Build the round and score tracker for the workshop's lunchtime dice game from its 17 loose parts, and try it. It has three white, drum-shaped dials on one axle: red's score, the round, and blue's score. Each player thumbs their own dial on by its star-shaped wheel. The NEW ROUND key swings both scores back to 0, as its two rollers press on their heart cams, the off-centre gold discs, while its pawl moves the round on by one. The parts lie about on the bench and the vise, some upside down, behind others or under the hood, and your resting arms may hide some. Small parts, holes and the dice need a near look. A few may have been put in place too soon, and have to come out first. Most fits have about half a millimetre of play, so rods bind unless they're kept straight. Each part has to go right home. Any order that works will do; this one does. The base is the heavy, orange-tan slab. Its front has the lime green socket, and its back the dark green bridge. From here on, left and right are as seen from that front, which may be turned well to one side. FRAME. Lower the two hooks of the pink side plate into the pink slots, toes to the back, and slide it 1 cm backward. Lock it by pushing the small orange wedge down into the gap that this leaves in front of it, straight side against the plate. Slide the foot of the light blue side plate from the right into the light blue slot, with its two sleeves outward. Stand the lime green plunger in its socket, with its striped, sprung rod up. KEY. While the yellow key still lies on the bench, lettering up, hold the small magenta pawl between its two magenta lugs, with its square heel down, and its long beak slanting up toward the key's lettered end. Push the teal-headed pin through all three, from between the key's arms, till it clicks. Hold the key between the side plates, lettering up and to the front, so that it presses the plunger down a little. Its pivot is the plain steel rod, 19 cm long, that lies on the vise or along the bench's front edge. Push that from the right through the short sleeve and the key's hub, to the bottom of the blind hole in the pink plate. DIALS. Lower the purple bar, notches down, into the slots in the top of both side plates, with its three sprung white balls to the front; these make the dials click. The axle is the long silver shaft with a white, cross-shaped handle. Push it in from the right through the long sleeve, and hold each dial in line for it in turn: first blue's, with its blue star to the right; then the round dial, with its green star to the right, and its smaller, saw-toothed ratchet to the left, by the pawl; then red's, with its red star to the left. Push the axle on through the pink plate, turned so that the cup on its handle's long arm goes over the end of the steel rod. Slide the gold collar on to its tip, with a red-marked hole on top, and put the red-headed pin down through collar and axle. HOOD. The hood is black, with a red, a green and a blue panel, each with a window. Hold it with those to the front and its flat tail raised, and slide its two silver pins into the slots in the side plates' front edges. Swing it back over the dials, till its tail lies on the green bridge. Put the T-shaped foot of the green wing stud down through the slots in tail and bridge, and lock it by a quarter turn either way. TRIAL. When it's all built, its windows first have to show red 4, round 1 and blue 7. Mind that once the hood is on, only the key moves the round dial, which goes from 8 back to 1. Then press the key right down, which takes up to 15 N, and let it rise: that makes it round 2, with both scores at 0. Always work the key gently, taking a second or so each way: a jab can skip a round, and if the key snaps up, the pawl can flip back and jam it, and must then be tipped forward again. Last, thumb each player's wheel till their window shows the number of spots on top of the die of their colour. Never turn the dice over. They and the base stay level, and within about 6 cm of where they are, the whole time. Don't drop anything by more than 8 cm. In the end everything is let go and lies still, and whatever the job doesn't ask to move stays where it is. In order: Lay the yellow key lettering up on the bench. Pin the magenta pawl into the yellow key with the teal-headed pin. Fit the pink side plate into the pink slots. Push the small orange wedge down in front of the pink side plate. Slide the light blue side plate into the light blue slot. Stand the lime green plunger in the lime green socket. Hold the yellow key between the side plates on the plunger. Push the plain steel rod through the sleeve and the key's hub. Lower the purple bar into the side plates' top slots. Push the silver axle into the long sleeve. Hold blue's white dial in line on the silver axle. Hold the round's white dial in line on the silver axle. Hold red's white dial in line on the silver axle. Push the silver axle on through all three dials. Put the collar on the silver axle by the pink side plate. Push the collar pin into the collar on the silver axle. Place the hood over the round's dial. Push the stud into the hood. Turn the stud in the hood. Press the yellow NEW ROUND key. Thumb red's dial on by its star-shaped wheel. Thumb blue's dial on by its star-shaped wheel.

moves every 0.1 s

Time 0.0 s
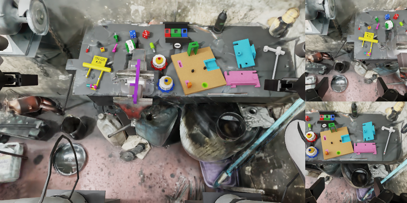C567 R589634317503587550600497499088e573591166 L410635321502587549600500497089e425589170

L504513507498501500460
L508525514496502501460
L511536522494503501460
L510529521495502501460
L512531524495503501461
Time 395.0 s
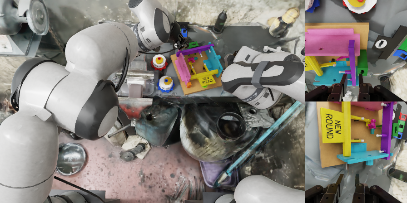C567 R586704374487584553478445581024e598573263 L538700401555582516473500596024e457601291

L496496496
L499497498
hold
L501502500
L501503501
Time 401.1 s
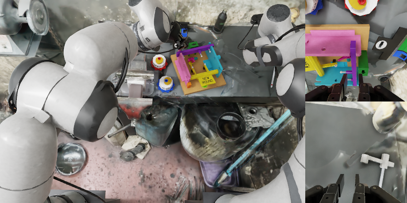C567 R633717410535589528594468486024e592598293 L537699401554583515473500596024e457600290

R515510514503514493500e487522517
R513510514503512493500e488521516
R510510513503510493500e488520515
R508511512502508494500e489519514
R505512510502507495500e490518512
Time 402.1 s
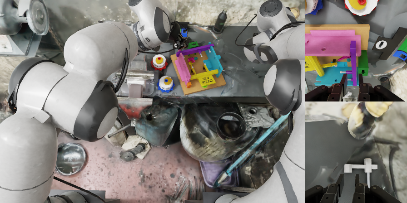C567 R641713415548584527586462465024e588602297 L537699401554583515473500596024e457600290

R495517503
R495517502
R495515503
R497511502
R499505502
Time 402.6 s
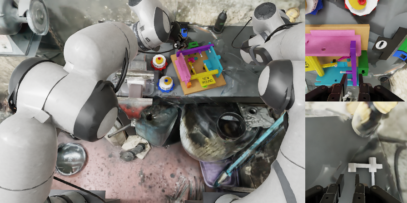C567 R639718415549584525586460467024e587605299 L537699401554583515473500596024e457600290

hold
R502497500
R501497499
R500498498
R499499498
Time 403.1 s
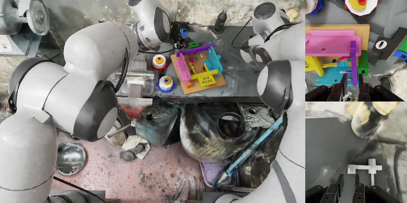C567 R640717416549583526585460466024e587605299 L537699401554583515473500596024e457600290

R499499498
R499499498
R499499498
R499499498
R499499498
R499499498
R499499498
R499499498
R499500498
R499500498
R499500498
R499501498
R499500498
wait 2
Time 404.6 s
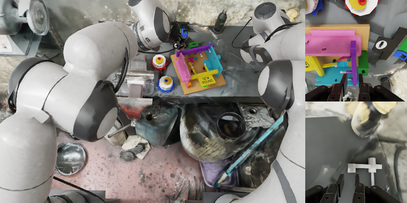C567 R640717415549583525585460466024e587605299 L537699400554583515473500596024e457600290

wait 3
R503505502
R505509503
R507514505
R509518507
R510521509
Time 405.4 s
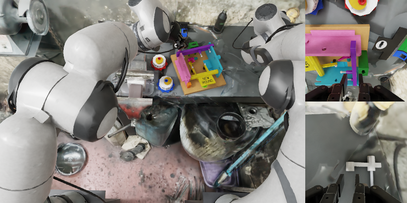C567 R641719414549584524585460466024e588605299 L537699400554583515473500596024e457600290

R510522512
R510522516
R510521519
R508517519502498500500
R507515519502497500500
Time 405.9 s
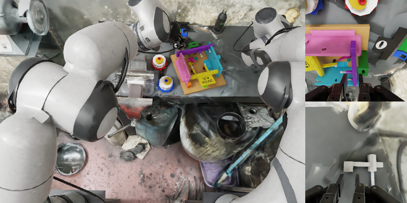C567 R644724414549584523585460466024e589609300 L537699400554583515473500596024e457600290

R506514518502497500500
R506514517502498500500
R506514517502498500500
R506515517502498500500
R506515517502498500500
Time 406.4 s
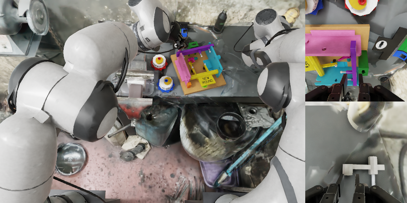C567 R646727415549584523585459466024e590612301 L537699400554583515473500596024e457600290

R504513516502498500500
R503511515502498501500
R502509514502498501500
R502508513502498501500
R502507513
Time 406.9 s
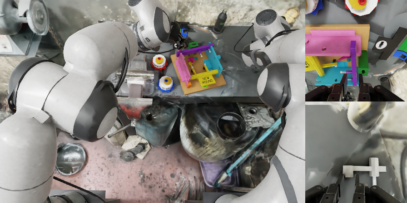C567 R646728416549584523585460467024e591614302 L537699400554583515473500596024e457600290

R501507513
R501507512
R500506509
R500504506
R500501503
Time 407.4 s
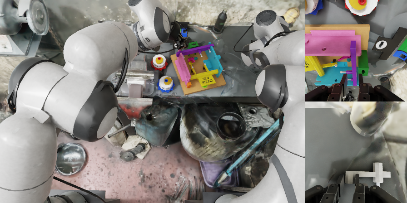C567 R647730419548584525586461467024e592617303 L537699400554583515473500596024e457600290

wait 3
R499500498
R499500498
R499500498
R499500498
R499500497
R499499497
R499499497
R499500497
R499500497
R499500497
R499499497
R499499497
R499499497
R499499497
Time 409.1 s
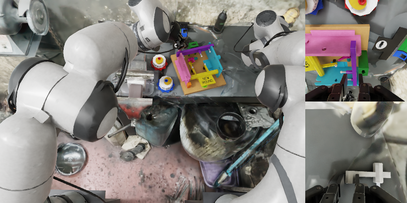C567 R647730419548584526586461467024e592617303 L537699400554583515473500596024e457600290

R499499498
hold
R500499499500501500476
R500499499500501500476
R501499500500501499479
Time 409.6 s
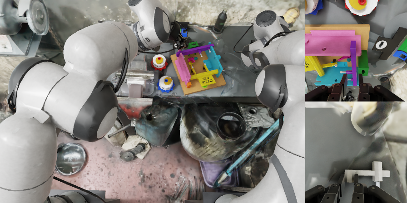C567 R646730418548584525586461468020e591617303 L537699400554583515473500596024e457600290

R501499500500501499480
R501499500500501500480
R501499500501501500480
hold
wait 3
R501497501
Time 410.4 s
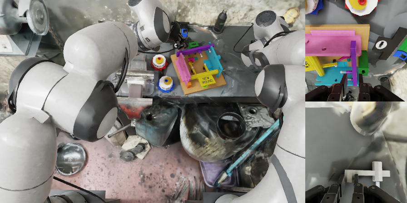C567 R646730418548584525586461467020e591616303 L537699400554583515473500596024e457600290

R500496501
R493495498500501499490
R486494495500503499490
R474494489500505499490
R465494484499508499490
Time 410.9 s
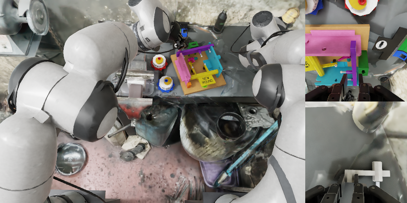C567 R642730417549584524585462463021e588615303 L537699400554583515473500596024e457600290

R459494479499510499490
R458494476498510499490
R467494479498508499490
R473494480498507499490
R479495483499507498490
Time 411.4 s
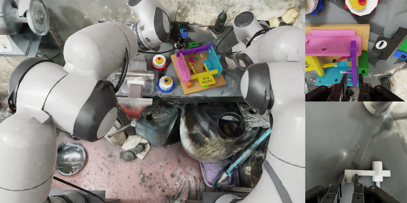C567 R627730411550584519580462454021e579609302 L537699400554583515473500596024e457600290

R483494485499506498490
R485495487499505498490
R488495490498504498490
R490495492498503498490
R492495494498503498490
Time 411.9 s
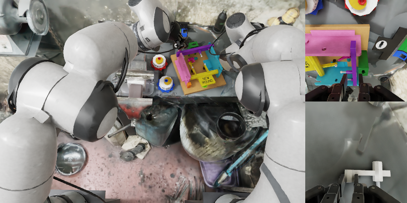C567 R621730407552584515577462449021e575607301 L537699400554583515473500596024e457600290

R493496494499502499490
R493496495499502499490
R493496495
R495497496
R497498497
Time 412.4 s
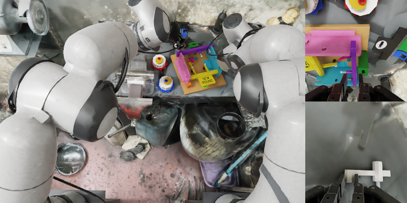C567 R618730406552584515576462447021e574606300 L537699400554583515473500596024e457600290

R499498498
R500498499
hold
hold
hold
hold
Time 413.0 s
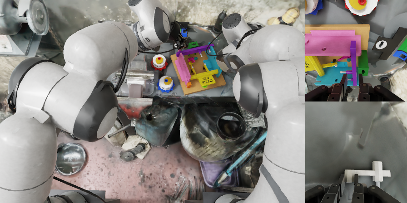C567 R618730405553584513575461447021e573606300 L537699400554583515473500596024e457600290

R500498501
R500498502
R500498503
R500498503
R500498503
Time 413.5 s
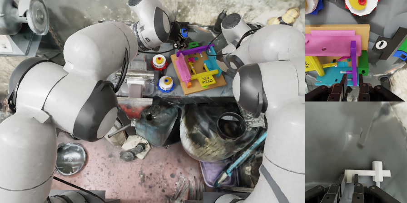C567 R618730405553584513575461447021e573606300 L537699400554583515473500596024e457600290

R500499503
R500499502
hold
hold
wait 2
R501501501500501500514
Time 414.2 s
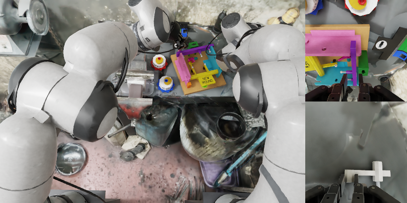C567 R618729405553584513575460448021e573606300 L537699400554583515473500596024e457600290

R501501501500501500509
R500501501500501500509
R500502501
R499503500
R500504499
R500504500
R500503500
R500503500
R499503500
R499503500
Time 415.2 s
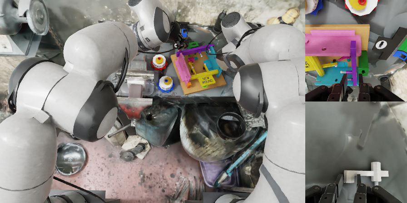C567 R618729405553584513575460447029e573606300 L537699400554583515473500596024e457600290

R497498500
R495493499501499500500
R491485498
R487477497
R490474486497501505492
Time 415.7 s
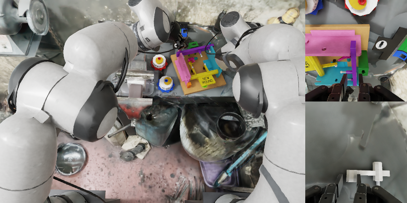C567 R617728406553584513575461447028e573605299 L537699400554583515473500596024e457600290

R495474473494504509492
R500476461490505514493
R504477456489505517500
R503482465492503513500
R503488467492502512500
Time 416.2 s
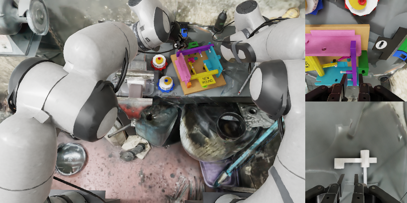C567 R618722397542591502576466444021e579598295 L537699400554583515473500596024e457600290

R500495468492501512500
R499500469492501512500
R499499477495500509500
R500497480496500508500
R499496481496500507500
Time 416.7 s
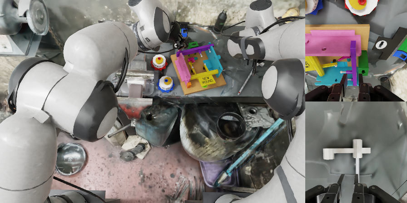C567 R620723391532595495577471444021e584596294 L537699400554583515473500596024e457600290

R498495481496500507500
R499495481496500507500
R499495482496500507500
R500495482496500507500
R500495484497500506500
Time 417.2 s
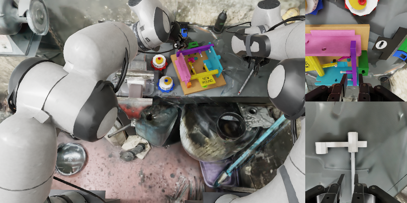C567 R621724387526596490578473443021e586596293 L537699400554583515473500596024e457600290

R499494487498499505500
R497493490498499503500
R496493491499499503500
R495493493
R496493493
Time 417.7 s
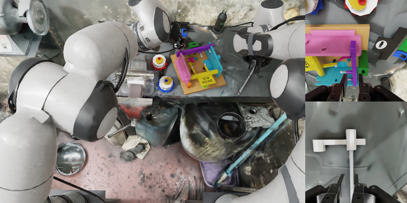C567 R621723385523597489578474443021e587595292 L537699400554583515473500596024e457600290

R498494493
R499495494
R500497496
R500500498
hold
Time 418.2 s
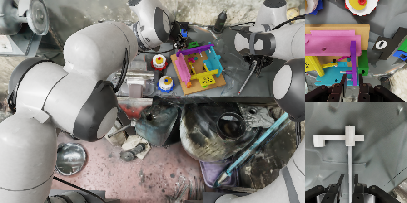C567 R620722383522597488579475444021e587593291 L537699400554583515473500596024e457600290

R501502501
R501502502
R501501502
R501501502
R501501502
R501501502
R501501502
R501501502
R501501502
R501501502
R501501502
R501501502
R501501503
R500501503
R500501503
R501504503
R501506502
R501509502
R502511502501499499500
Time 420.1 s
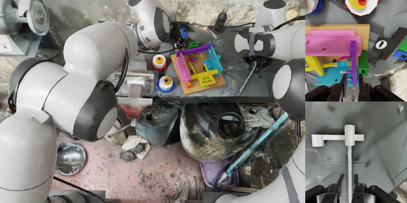C567 R620723383522597488579475444021e587594291 L537699400554583515473500596024e457600290

R502512502
R502511501
R502511500
R502510500
R503510500
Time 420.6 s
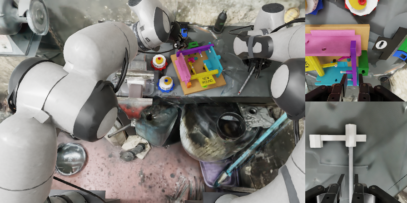C567 R621726383522597489579476444021e588595292 L537699400554583515473500596024e457600290

R503510500
R503510500
R503510500
R503510500
R504510500
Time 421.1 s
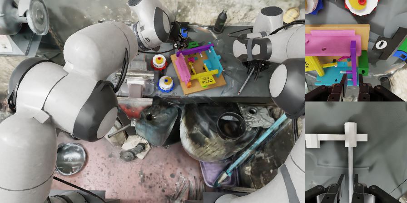C567 R621730383522597489579476444021e588597293 L537699400554583515473500596024e457600290

R503508500
R503505501
R502503501
R502501501
R502501501
R502501501
R502501501
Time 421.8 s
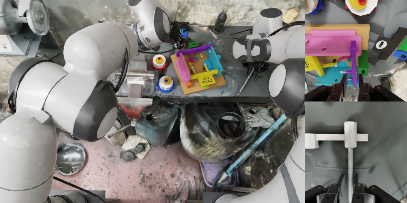C567 R622731383522597489579476444021e588597294 L537699400554583515473500596024e457600290

R502501501
hold
hold
R501500501501501500479
R500500501501501500479
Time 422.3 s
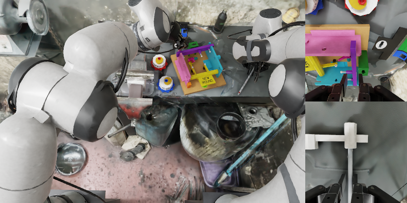C567 R622731383523597490580475445013e588598294 L537699400554583515473500596024e457600290

R500500500501501500482
R500500499501501500492
R500500499500500500492
R500500499500500500492
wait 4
R500496499
R499492499
R499476499
R499460499
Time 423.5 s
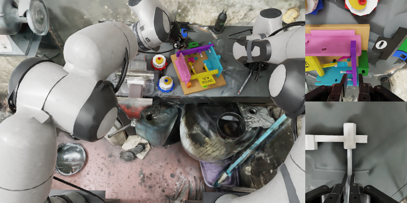C567 R622730384523597490579476444008e588597294 L537699400554583515473500596024e457600290

R499461498
R498467495
R497478492
R496487489497500501492
R496491489497499501492
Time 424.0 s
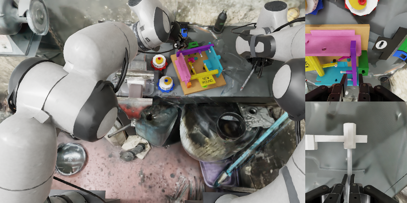C567 R623723385524597492578476443008e588594291 L537699400554583515473500596024e457600290

R496492491
R496493494
R497494497
R499497499
hold
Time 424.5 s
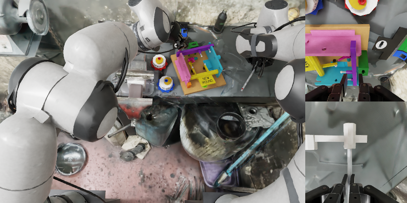C567 R622721383523597490579475444008e587592290 L537699400554583515473500596024e457600290

hold
R500502501
R500502502
R499502502
R499502502
R500502502
R500502502
R500502502
R500502502
R500502502
R500501502
R500501502
R500501502
R500501502
R501501502
R501501503
R501500503
R501500503
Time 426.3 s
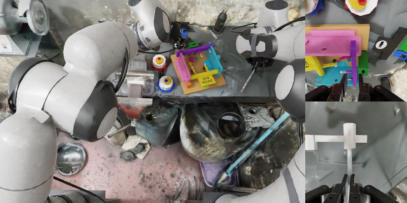C567 R622721383523597490579476444008e587592290 L537699400554583515473500596024e457600290

R501500503
hold
hold
hold
hold
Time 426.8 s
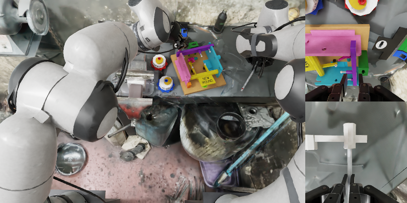C567 R622721383523597490579476444008e588592290 L537699400554583515473500596024e457600290

hold
R499495507502507502492
R498490514505513505492
R497486520507518506492
R497485523508522507492
R495487523507523507492
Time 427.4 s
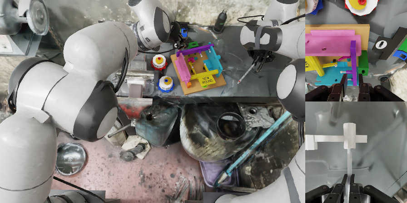C567 R622717389515599495571486431008e589593290 L537699400554583515473500596024e457600290

R494490523507524507492
R492493522507524507492
R491495522506525508492
R493498515504518505492
R493500515504517505492
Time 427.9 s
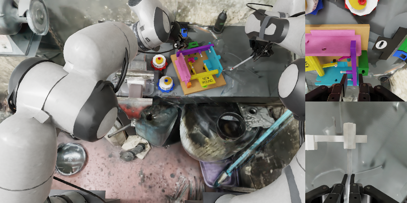C567 R620714397505600502552499415008e591594291 L537699400554583515473500596024e457600290

R493501514504516505492
R492501515505516505492
R495501511504512503492
R495501510503511502492
R495501509503511503492
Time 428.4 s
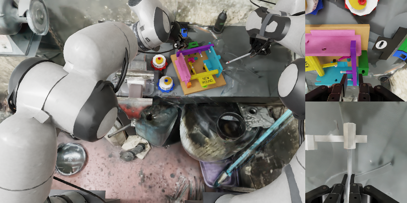C567 R619714401501600506540505409008e591596292 L537699400554583515473500596024e457600290

R494501510503512503492
R494501510503512503492
R494501510503512503492
R495501507502509502492
R496501505501507502492
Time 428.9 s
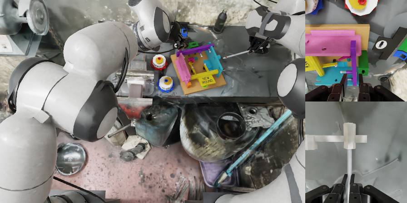C567 R617714404498599510531510405008e591596292 L537699400554583515473500596024e457600290

R497501503500505501492
R497501502500504501492
R497501501500504500492
R497501501500503500492
R498500501
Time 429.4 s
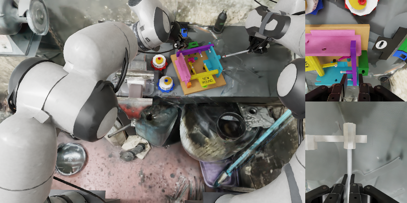C567 R617714405497599510528511405008e592597293 L537699400554583515473500596024e457600290

R499500500
hold
hold
hold
hold
R499500498
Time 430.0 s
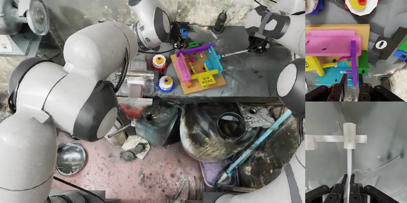C567 R616714405497599510527511404008e591597293 L537699400554583515473500596024e457600290

R497500498500500498492
R495500497
R494500497
R495500496
R496500495
